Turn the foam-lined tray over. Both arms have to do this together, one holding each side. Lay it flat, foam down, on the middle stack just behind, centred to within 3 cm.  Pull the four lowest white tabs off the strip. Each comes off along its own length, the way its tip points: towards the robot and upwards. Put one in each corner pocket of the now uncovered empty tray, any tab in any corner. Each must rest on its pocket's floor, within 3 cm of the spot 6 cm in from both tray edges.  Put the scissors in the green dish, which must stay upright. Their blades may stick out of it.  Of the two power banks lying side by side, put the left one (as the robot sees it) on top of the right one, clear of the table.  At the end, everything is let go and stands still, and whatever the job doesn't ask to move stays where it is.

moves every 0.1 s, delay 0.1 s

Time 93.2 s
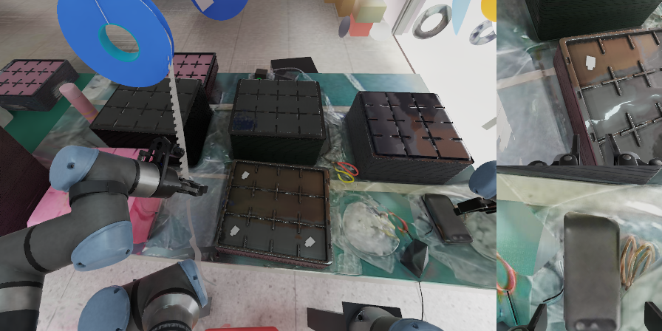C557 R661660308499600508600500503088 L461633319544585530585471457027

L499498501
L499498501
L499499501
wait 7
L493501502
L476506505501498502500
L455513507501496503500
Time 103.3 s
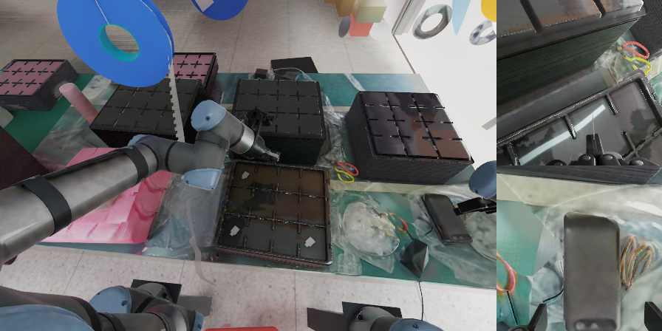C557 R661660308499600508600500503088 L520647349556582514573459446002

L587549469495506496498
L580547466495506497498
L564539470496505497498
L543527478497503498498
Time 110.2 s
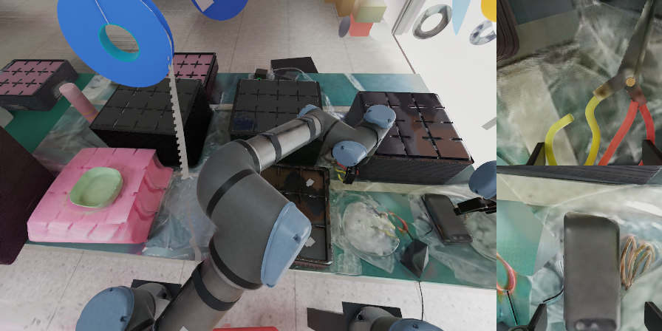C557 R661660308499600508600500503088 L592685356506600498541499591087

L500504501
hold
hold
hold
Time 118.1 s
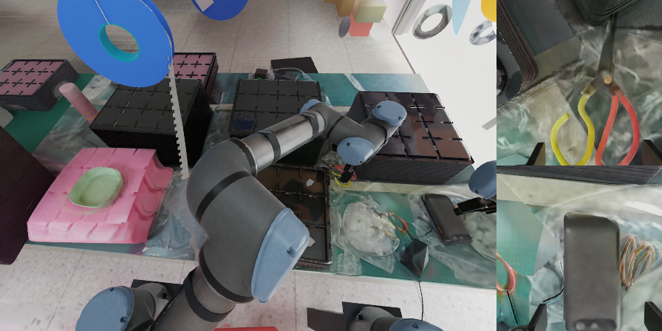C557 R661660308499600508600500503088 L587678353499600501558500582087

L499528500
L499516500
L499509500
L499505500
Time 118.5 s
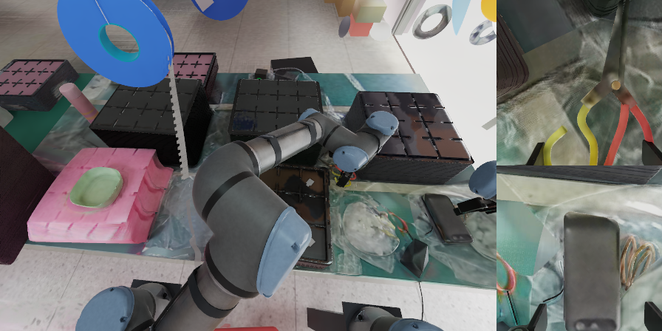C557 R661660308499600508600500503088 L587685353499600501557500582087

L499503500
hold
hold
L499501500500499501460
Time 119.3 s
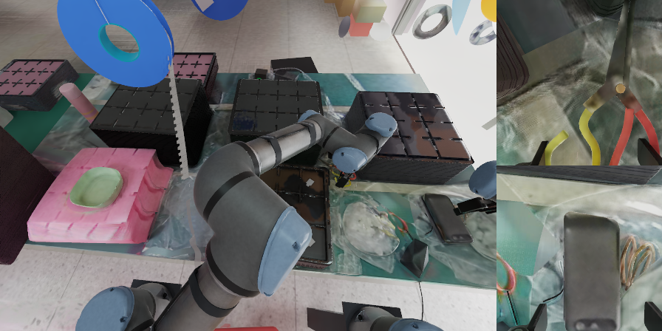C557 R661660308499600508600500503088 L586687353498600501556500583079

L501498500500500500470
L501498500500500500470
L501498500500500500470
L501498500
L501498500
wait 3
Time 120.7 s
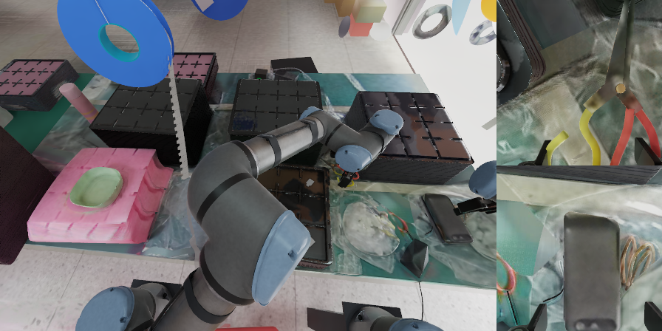C557 R661660308499600508600500503088 L586681350498600501556500583076

L477429457500501500490
L469429459501502500490
L457434464501503499490
L447439468501504499490
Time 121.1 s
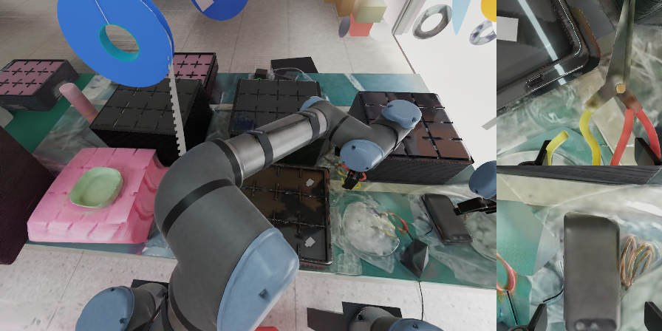C557 R661660308499600508600500503088 L581663339498600501557500582076

L438444473501505499490
L432448477501505500490
L436454481501505500490
L441460483501504500490
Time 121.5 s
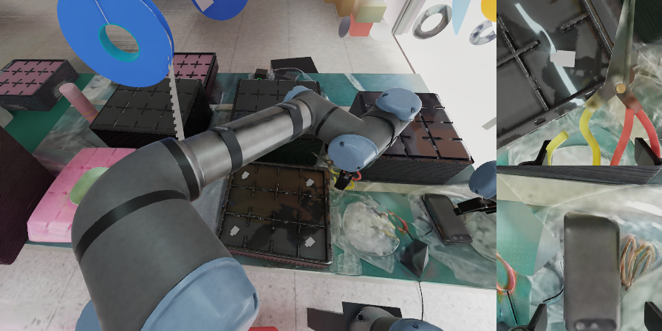C557 R661660308499600508600500503088 L568649333499600502560499580076

L457472488501503500490
L471483492
L483491496
L491496498
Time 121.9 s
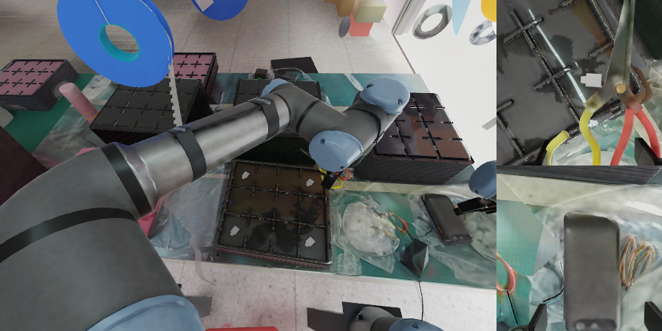C557 R661660308499600508600500503088 L557641329499600503562498578076

L495498499
L497499499
L498500499
hold
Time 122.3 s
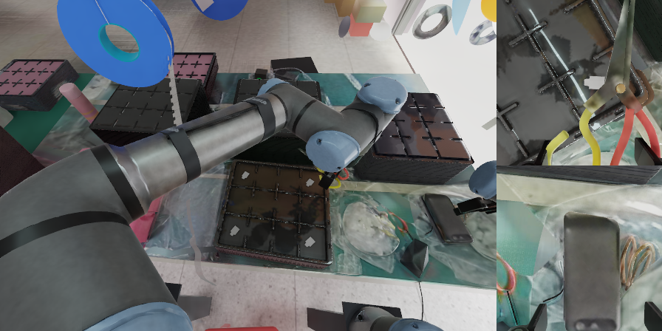C557 R661660308499600508600500503088 L555640329499600503562498578076

hold
hold
hold
hold
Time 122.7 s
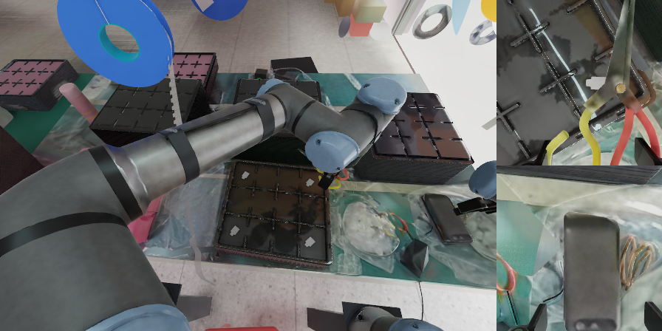C557 R661660308499600508600500503088 L555640329499600503562498578076

L494496503
L478488507500502500490
L452476512501504500490
L420464516501506500490
L389455515501508500490
L406463511501507500490
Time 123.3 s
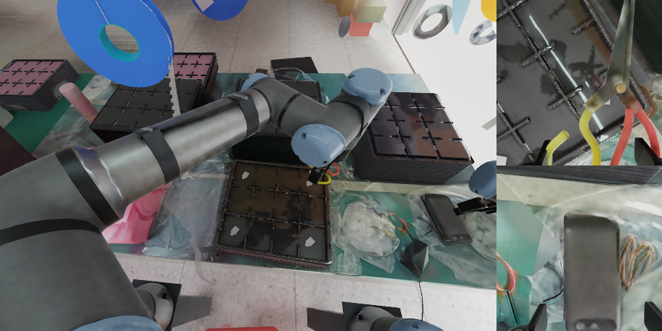C557 R661660308499600508600500503088 L545635332499600504564498576076

L388462503501508501490
L373464492502510501490
L396472491502508501490
L381475479502509502490
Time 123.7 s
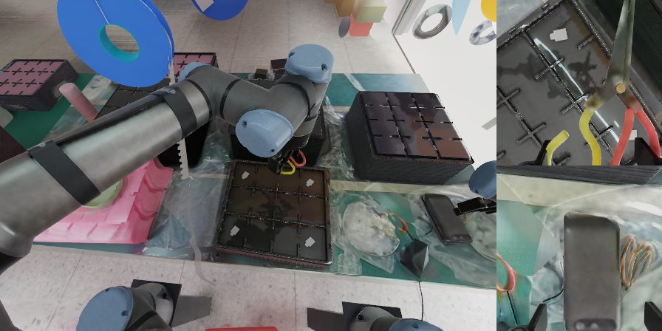C557 R661660308499600508600500503088 L518625334499600505570497572076

L374482466502511502490
L399489470501509502490
L394496458502510502490
L397505449502510503490
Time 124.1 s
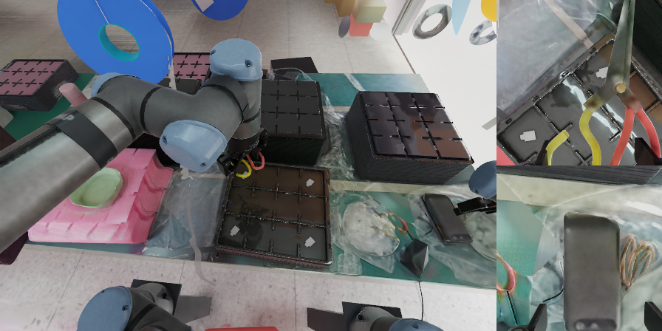C557 R661660308499600508600500503088 L490620328499600507575496566076

L397514440502511503490
L404522436501511504490
L419527439501510503490
L437528447501509503490
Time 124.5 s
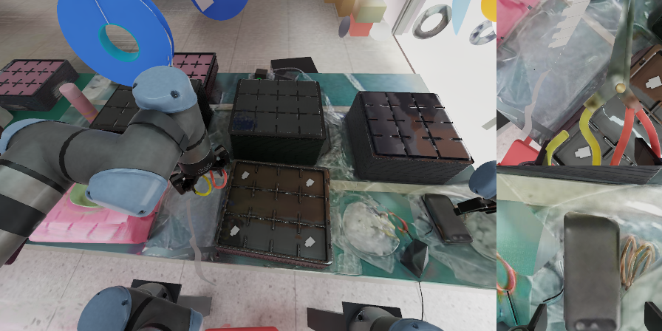C557 R661660308499600508600500503088 L465622315497600509581497559076

L456524460500507502490
L473517474500504502490
L485511485
L493506492
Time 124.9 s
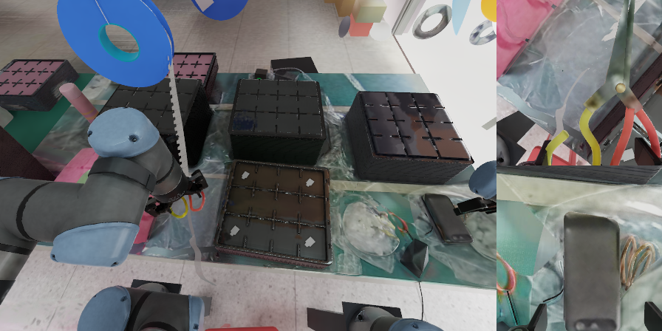C557 R661660308499600508600500503088 L452627305495599510584498554076

L497503496
L499501498
hold
hold
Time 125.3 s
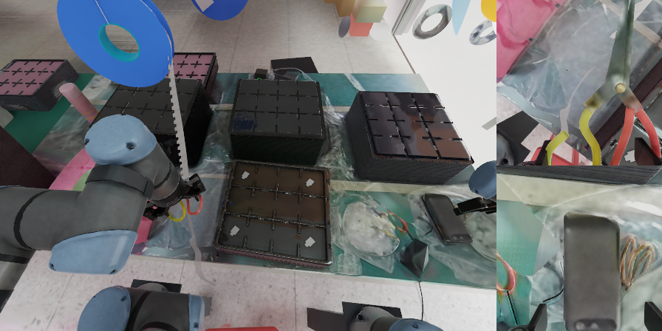C557 R661660308499600508600500503088 L451628303495599510584499554076

hold
L498501501
L494502507500501500490
L486503517500502499490
L476505527499503499490
L465507538499504499490
L452509546499505499490
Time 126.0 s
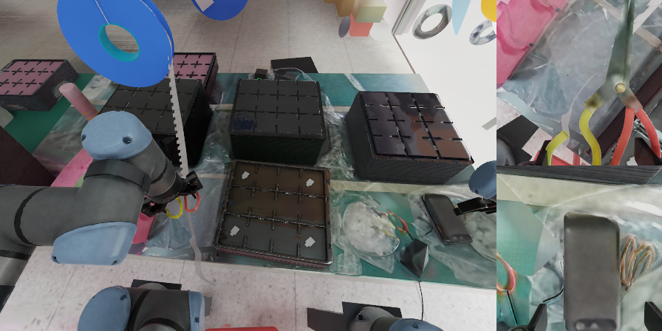C557 R661660308499600508600500503088 L448629306495599510585499553076

L439511552500506499490
L425513554501507499490
L412514553501508500490
L401516549502508500490
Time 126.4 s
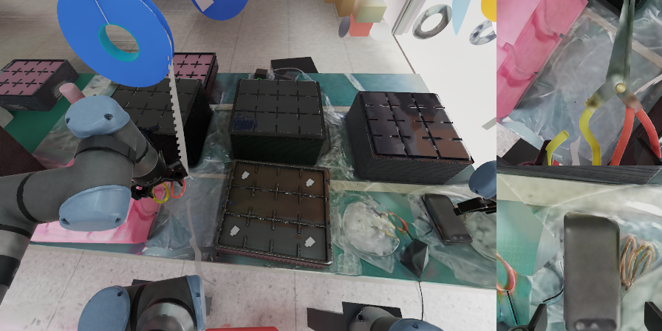C557 R661660308499600508600500503088 L435631318496599510587499548076

L392518541502508500490
L386518533502508501490
L383519523502508501490
L384518512502508502490
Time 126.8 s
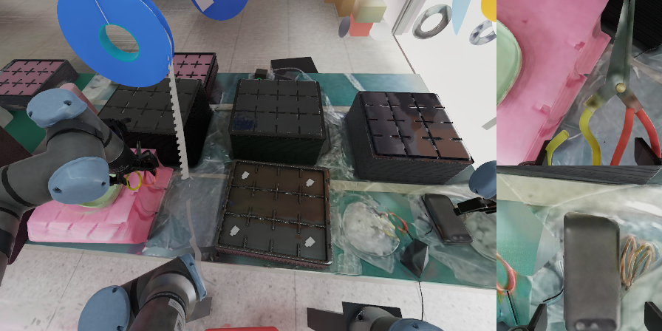C557 R661660308499600508600500503088 L410635329497599511591498542076

L389518503502507502490
L398516496502506502490
L411514491502505502490
L427512489502504502490
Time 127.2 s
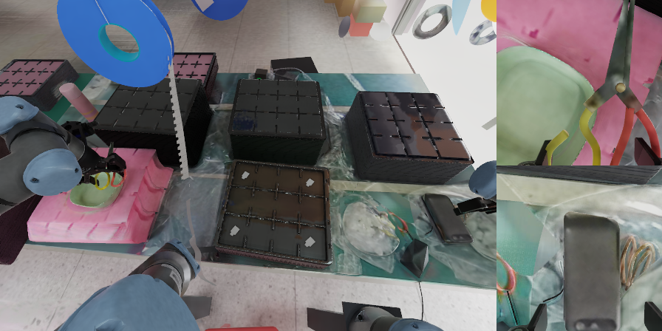C557 R661660308499600508600500503088 L383639331496599513593499537076

L447509490502503502490
L466506493
L480504496
L490502498
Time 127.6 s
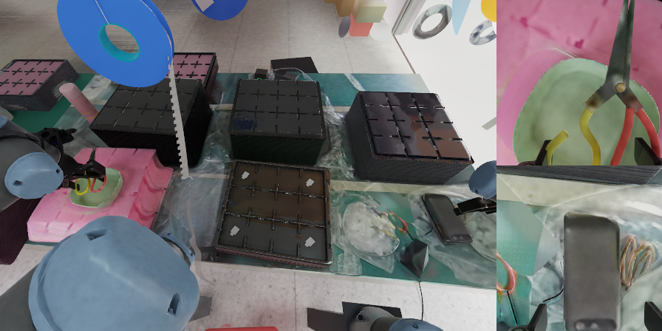C557 R661660308499600508600500503088 L369642329495599515594500534076

L495501499
L498501500
hold
hold
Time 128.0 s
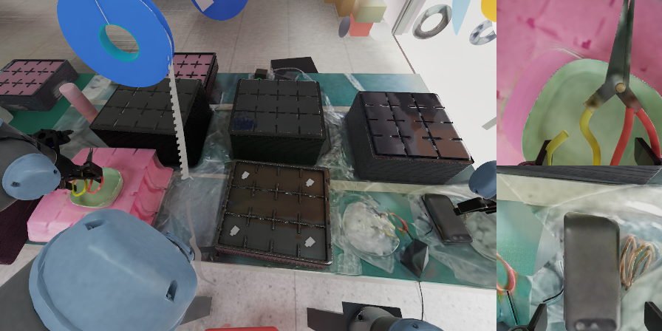C557 R661660308499600508600500503088 L367642328494599515594500534076

hold
L499513501
L499536502
L500548502
L500542501
L501530501
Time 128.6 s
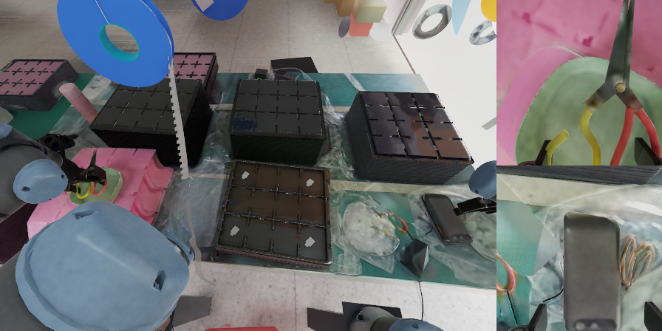C557 R661660308499600508600500503088 L367648329494599515594500534076

L501517500
L501508500
L501504500
L501502501
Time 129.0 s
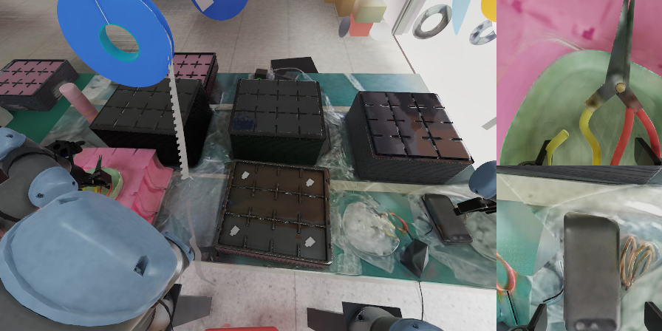C557 R661660308499600508600500503088 L367654329494599515594500534076

hold
hold
hold
L500500500500500500514
L500500500500500500511
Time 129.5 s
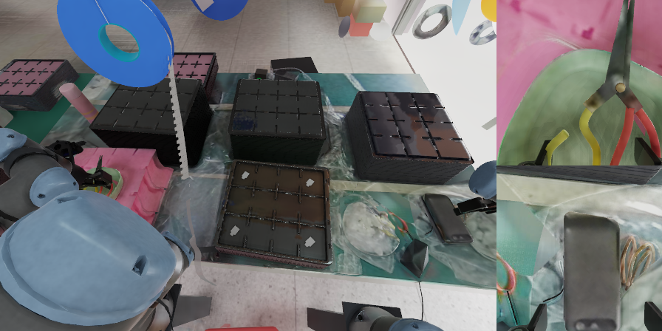C557 R661660308499600508600500503088 L367654329494599515594500534076

L500500500500500500511
L500499500500500500511
L500491500500500500511
L500483500
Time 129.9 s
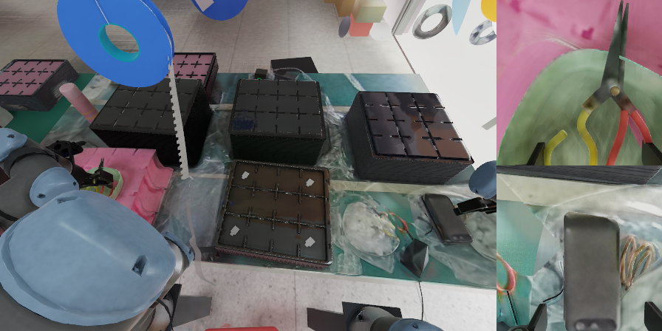C557 R661660308499600508600500503088 L367654329494599515594500534087

L500465498
L499449498
L499437494
L498430490
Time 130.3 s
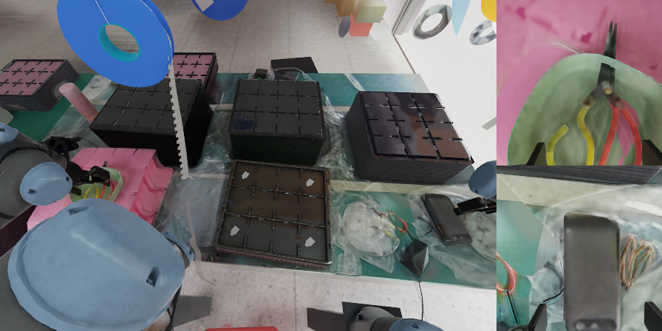C557 R661660308499600508600500503088 L367648329495599515594500534087

L498433489
L498439488
L499456491
L499471494
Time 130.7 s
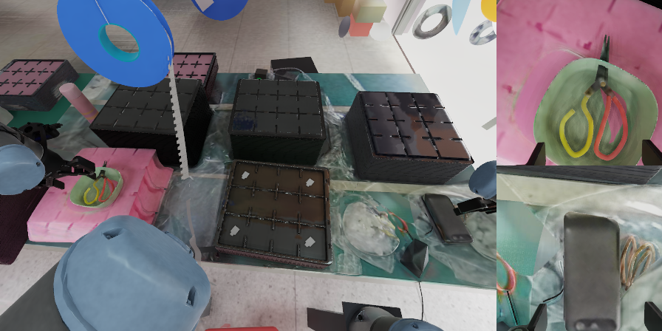C557 R661660308499600508600500503088 L367633326495599515594500534087

L500483497
L500490498
L500494499
L499496500
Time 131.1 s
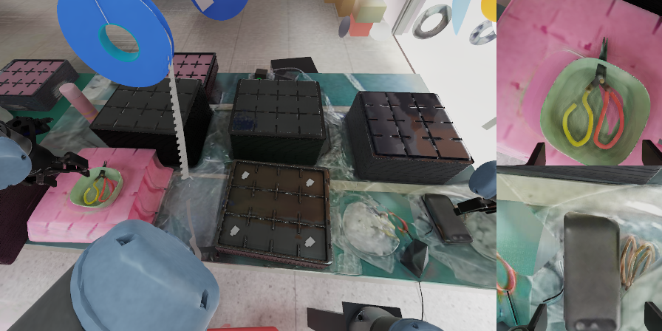C557 R661660308499600508600500503088 L367628325495599515594500534087

L499497500
L499497500
L499498500
L499498500
L499498500
L499498500
L499498500
L499498500
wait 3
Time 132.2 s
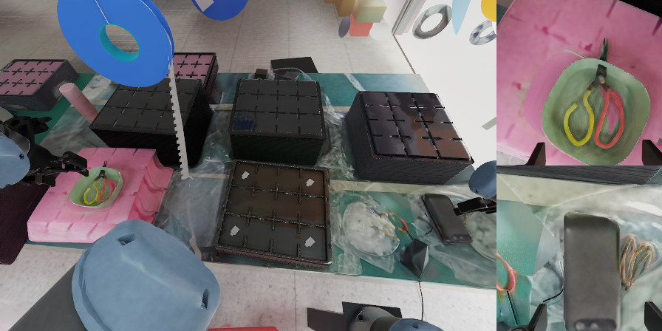C557 R661660308499600508600500503088 L367627325494599515594500534087

hold
hold
hold
hold
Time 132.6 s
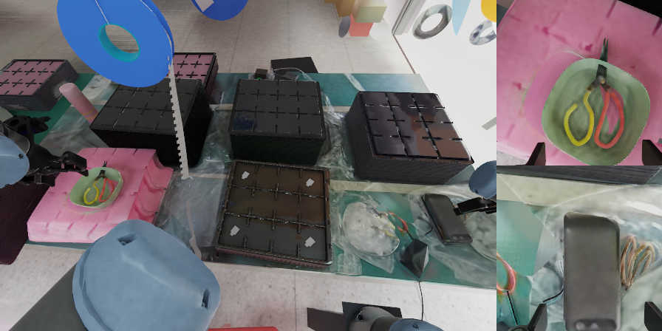C557 R661660308499600508600500503088 L367627325494599515594500534087

hold
hold
hold
hold
